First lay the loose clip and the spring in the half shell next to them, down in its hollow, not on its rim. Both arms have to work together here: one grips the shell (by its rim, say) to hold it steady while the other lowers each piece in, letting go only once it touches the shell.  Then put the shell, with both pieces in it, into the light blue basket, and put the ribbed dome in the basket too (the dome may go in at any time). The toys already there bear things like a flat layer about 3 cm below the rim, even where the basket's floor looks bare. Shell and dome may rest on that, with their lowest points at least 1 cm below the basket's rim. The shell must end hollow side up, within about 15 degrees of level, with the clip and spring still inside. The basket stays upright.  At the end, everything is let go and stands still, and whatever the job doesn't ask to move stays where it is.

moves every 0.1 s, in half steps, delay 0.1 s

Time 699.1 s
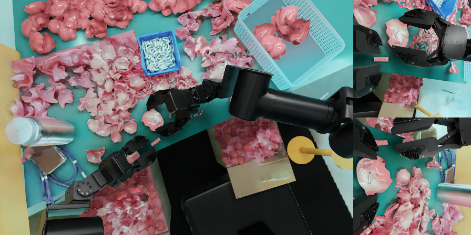C585 R479685265426560470463500593065e604629253 L481680246556571542560500420020e457613137

L506532502
L506526500
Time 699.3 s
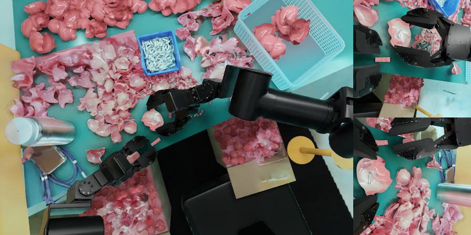C585 R479685265426560470463500593065e604629253 L481683246556571542560500420020e457613137

L504518502
L503508503503500499480
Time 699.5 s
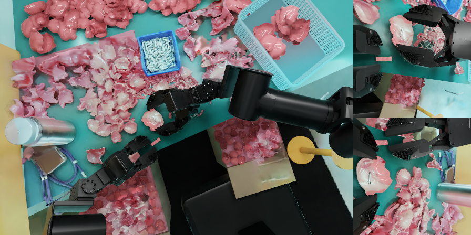C585 R479685265426560470463500593065e604629253 L481685246556571542560500420020e457614138

L504504502501500498480
L501502498500500500487
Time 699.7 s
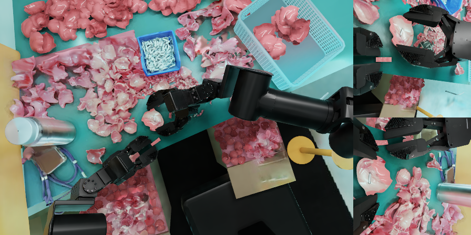C585 R479685265426560470463500593065e604629253 L481686246557570543560500420011e457615138

L501502498500500500493
L501502498500500500493
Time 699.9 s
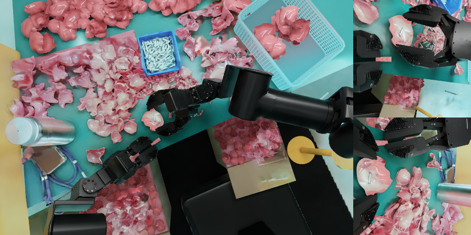C585 R479685265426560470463500593065e604629253 L481686246557570543560500420008e457615138

L501502498498500499493
L499488497
L496474498
L491450505497492501493
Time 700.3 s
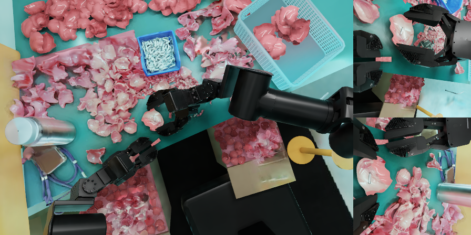C585 R479685265426560470463500593065e604629253 L481685246557571542560499420008e457614138

L489432511495484502493
L493444521492470503493
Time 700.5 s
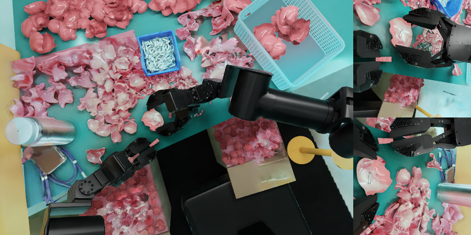C585 R479685265426560470463500593065e604629253 L480681246555572542563497423008e456613137

L499468530488458502493
L505480530485454500493
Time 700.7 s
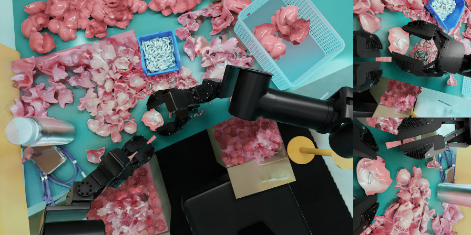C585 R479685265426560470463500593065e604629253 L479676248548574547573495432008e456611137

L508480533485452500493
L508482533485456500493
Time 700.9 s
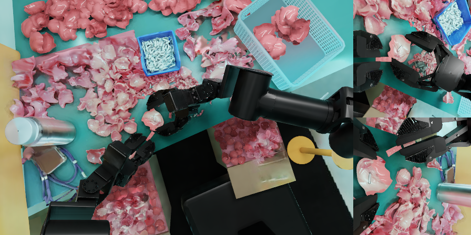C585 R479685265426560470463500593065e604629253 L479676251538578550585492448008e456610140

L509484530483462499493e502516564
L508488529478466500493e507518578
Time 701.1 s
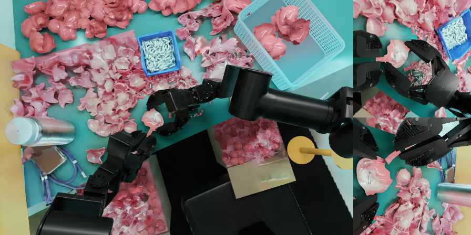C585 R479685265426560470463500593065e604629253 L479675254530581550592490463008e456610145

L510492528477470499493
L509494525476474501493
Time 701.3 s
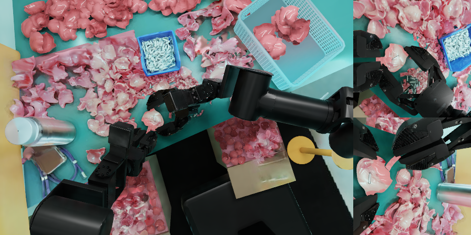C585 R479685265426560470463500593065e604629253 L479675256523586546596487476008e457612153

L506490526477476504493
L506492526472478504493
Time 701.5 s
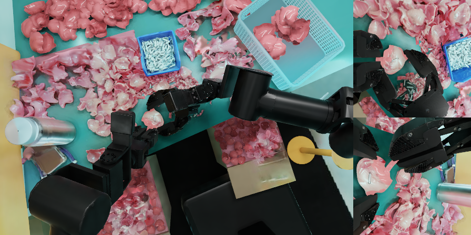C585 R479685265426560470463500593065e604629253 L479675259517590540598487487008e459612162

L507498525470478505493
L505498524469478507493e542444593
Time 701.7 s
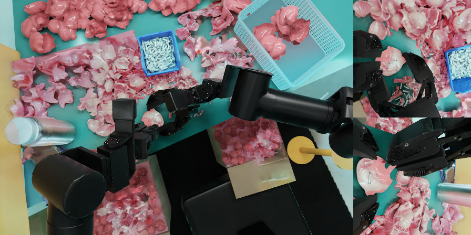C585 R479685265426560470463500593065e604629253 L479674261512594532599488497008e462610172

L502500520467478508493e553438593
L493498521469480511493
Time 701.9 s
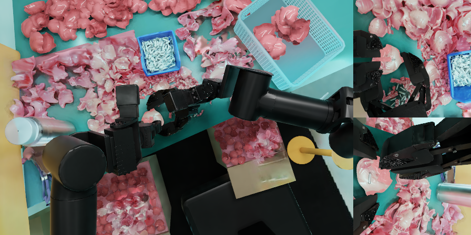C585 R479685265426560470463500593065e604629253 L480675263509597521599490506008e467605181

L497500518474482511493
L497500512482486508493
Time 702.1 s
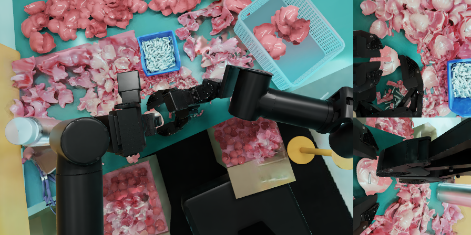C585 R479685265426560470463500593065e604629253 L480675265504599511599494514008e473601190

L499500508487492505493
L498498506491494505493e536480532
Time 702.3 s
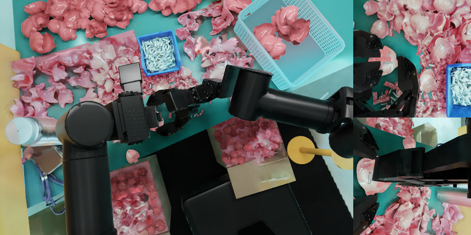C585 R479685265426560470463500593065e604629253 L480675266502600505598498519008e478599196

L502498505495496502493e526480521
L495496502
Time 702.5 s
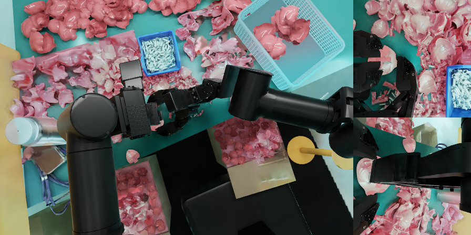C585 R479685265426560470463500593065e604629253 L480676266501600502598499520008e481598199

L496498500
hold
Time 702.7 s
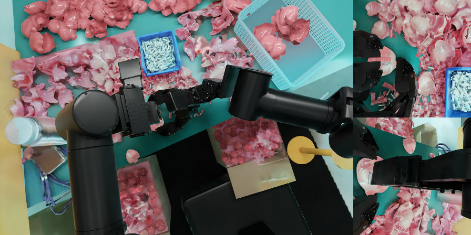C585 R479685265426560470463500593065e604629253 L480676266500600502598499521008e483597200

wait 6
L500504500
L501510498
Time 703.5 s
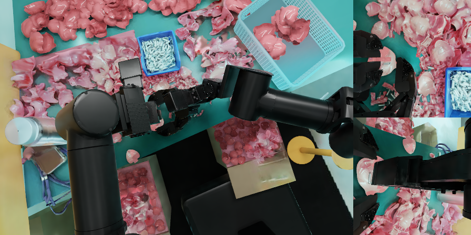C585 R479685265426560470463500593065e604629253 L480675267500600502598500521008e483596200

L503512499
L502512496
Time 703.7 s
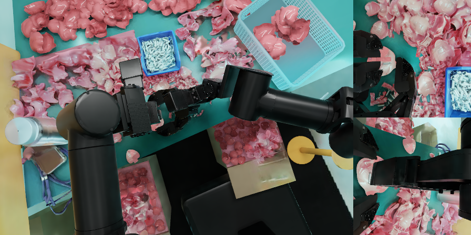C585 R479685265426560470463500593065e604629253 L480676267500600502598500521008e483597200

L501512498
L501512498e497490497
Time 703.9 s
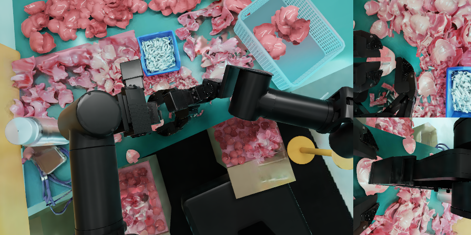C585 R479685265426560470463500593065e604629253 L480677266500600502598500521008e482597200

L501514498e497488497
L493512495
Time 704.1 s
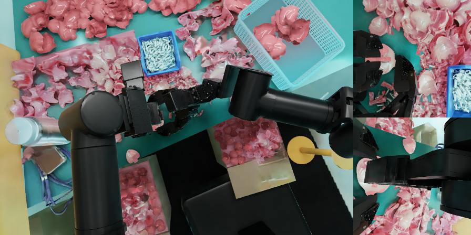C585 R479685265426560470463500593065e604629253 L481678266501600502598499521008e482596200

L499510497
L499510497
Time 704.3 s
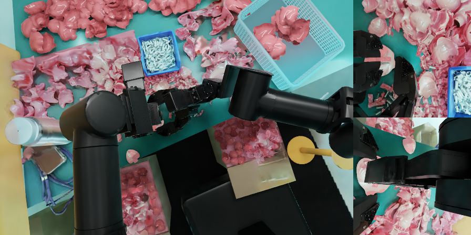C585 R479685265426560470463500593065e604629253 L480679266500600502598500521008e482596199

L499510497
L501510498
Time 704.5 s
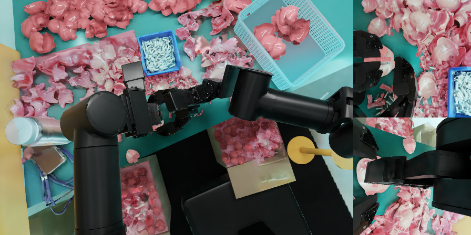C585 R479685265426560470463500593065e604629253 L480680266500600502598500521008e482596199

L500510500
L500510500e502490501
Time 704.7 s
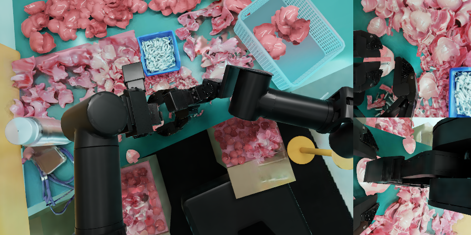C585 R479685265426560470463500593065e604629253 L480680266500600502598500521008e482596199

L500500500
L500500500
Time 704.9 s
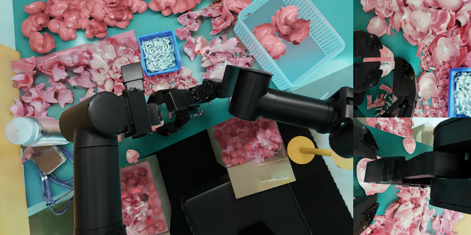C585 R479685265426560470463500593065e604629253 L480681266501600502598499521008e482595199

hold
hold
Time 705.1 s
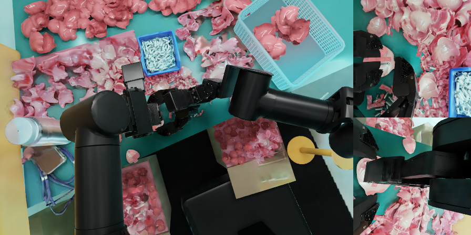C585 R479685265426560470463500593065e604629253 L480681266500600502598500521008e482595199

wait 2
L500504500
L500504500501500498514
L500502500501500498508
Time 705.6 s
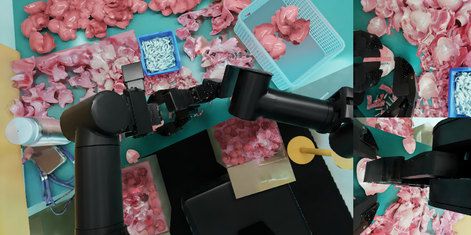C585 R479685265426560470463500593065e604629253 L480681266500600502598499521008e482595199

L500502500501500498505
hold
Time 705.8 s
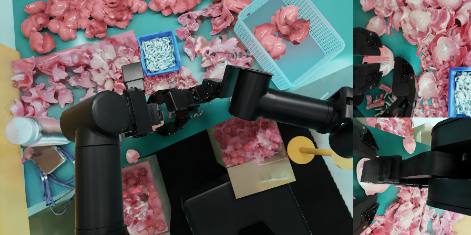C585 R479685265426560470463500593065e604629253 L480681266501600502598499521014e482595199

hold
hold
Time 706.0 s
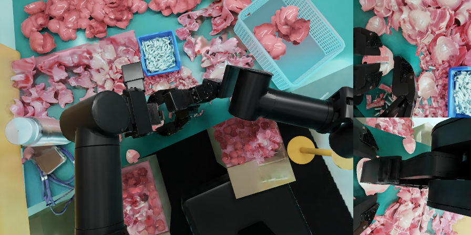C585 R479685265426560470463500593065e604629253 L480681266501600502598499521015e482595199

L499486497
L499472497
L493456491509506495500
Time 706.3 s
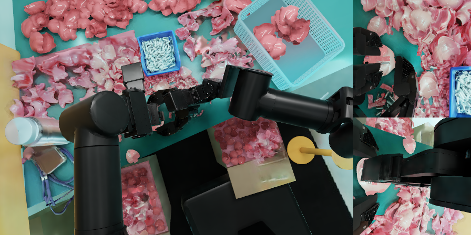C585 R479685265426560470463500593065e604629253 L481680266501600502598498521015e481594199

L487450479515514489500
L479468467523518486500e425480409
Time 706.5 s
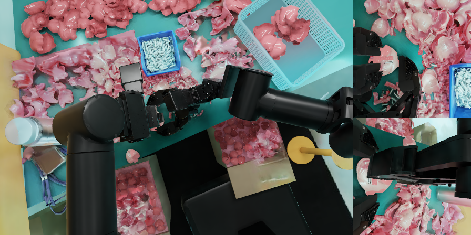C585 R479685265426560470463500593065e604629253 L480676264504600505598495517015e478592195

L480488464528522484500e421498392
L477498456529526486500
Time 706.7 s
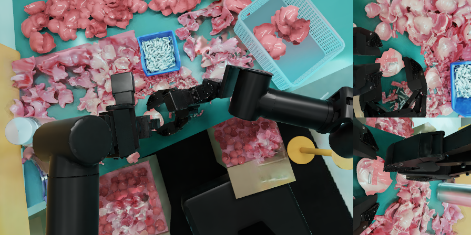C585 R479685265426560470463500593065e604629253 L478673261511599514599488509015e470591185

L479500457529526488500
L479508450529526492500
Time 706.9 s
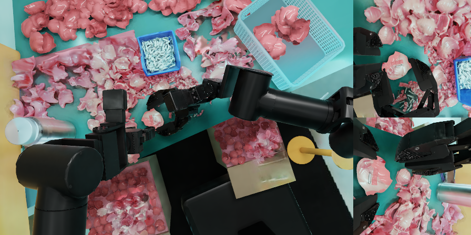C585 R479685265426560470463500593065e604629253 L475673257517596522598483498015e463593173

L474514446531526498500
L471522438530528506540
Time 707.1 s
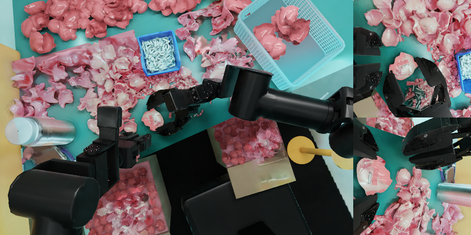C585 R479685265426560470463500593065e604629253 L473674252522592531597481487015e459597161

L471526434528530511540
L475526440523526514533
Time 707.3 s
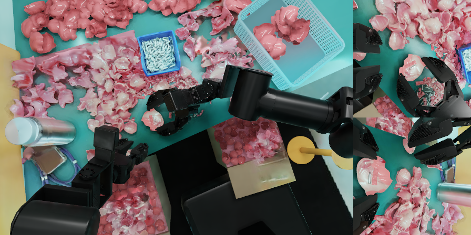C585 R479685265426560470463500593065e604629253 L470676246523589539596487474032e456600147

L478526448518520514515
L488520465511512509506
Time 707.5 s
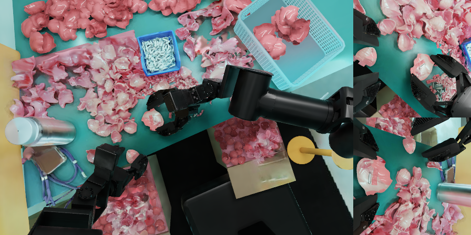C585 R479685265426560470463500593065e604629253 L467678240522587544594494465053e456602136

L493514475507506505500
L499506491
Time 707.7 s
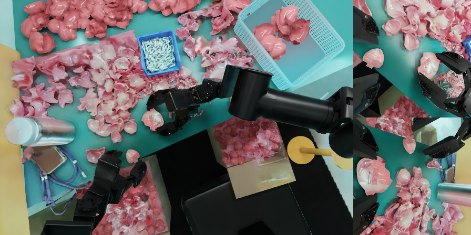C585 R479685265426560470463500593065e604629253 L466680237521586547592498462056e457604131

L500504496
hold
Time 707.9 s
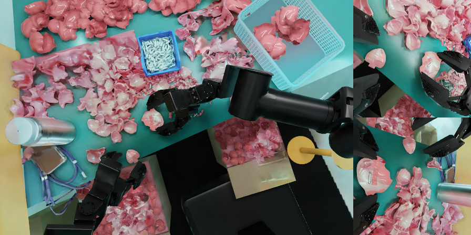C585 R479685265426560470463500593065e604629253 L465680236521586547592499461056e457604129

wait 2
R504486502 L501510498
R507474503 L499518497
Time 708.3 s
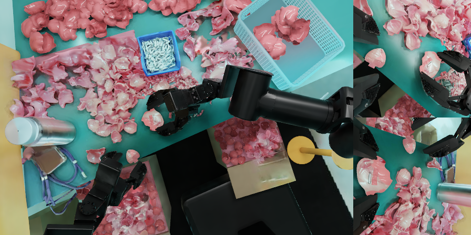C585 R480685265426560470463500593065e604628253 L465681237521585547592499461056e457604129

R514446508 L499528497
R519428508 L498534499
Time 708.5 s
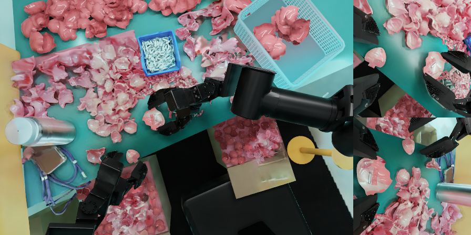C585 R481682266426560470463501593065e606627254 L466683236521585548592499461056e457604129

R533418524502502501490 L500528500
R546420534502504501490 L502520501
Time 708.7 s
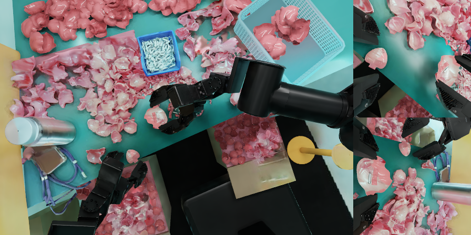C585 R484675267426560470463501593065e609624257 L465686236521585547592499461056e457605129

R567430558502508501490 L501508503500502500473
R578440569500510500490 L500504500500502500473
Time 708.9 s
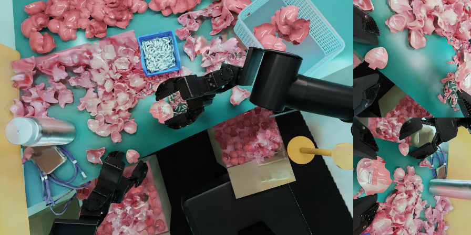C585 R489668272426561472465500594065e615621259 L466687236521585547592499461054e457605130

R587452579501512498490 L499500502500500500479
R585456578503512499490 L500502500500500500487
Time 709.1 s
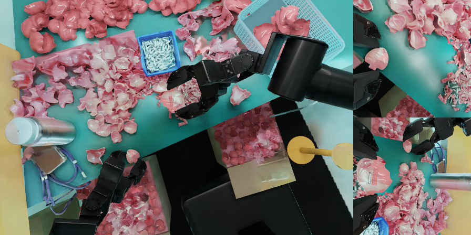C585 R498662280425561475469501595065e622618262 L465687237521585547592499460043e457605130

R587464579502510501490 L500502500500500500487
R590470580500510500490e561500504 L500502500500500500487
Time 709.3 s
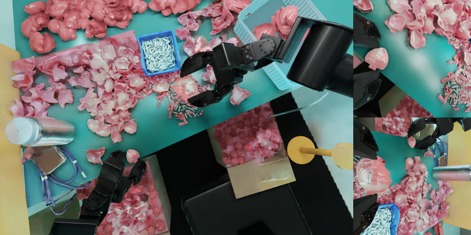C585 R507658288424562478473500596065e630616263 L465687237521585548592499460043e457605130

R594482582500512500490e559506498
R592488577499512502490
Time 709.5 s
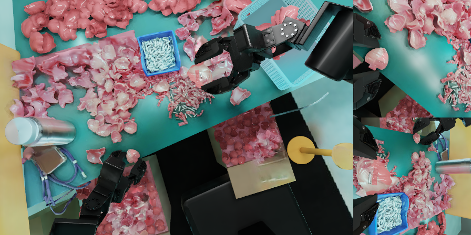C585 R517656297424562482476500597065e636615263 L466688237521585548592499460043e457605130

R595498580500510500490 L501492498
R594500582500510500490 L501482498
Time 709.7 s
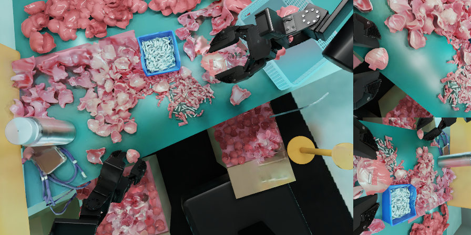C585 R527655305423562484480500598065e642615263 L466687236521585547592499460043e457605130

R595504584500512500490 L500460500
R598506583499510502490 L500440506
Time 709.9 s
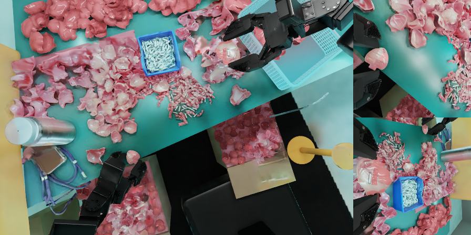C585 R537655313422562487483500599065e646615262 L466686236521586547592499460043e457605129

R598508581499510502490e522510494 L499436508
R601510585500512500490e513510495 L500440506
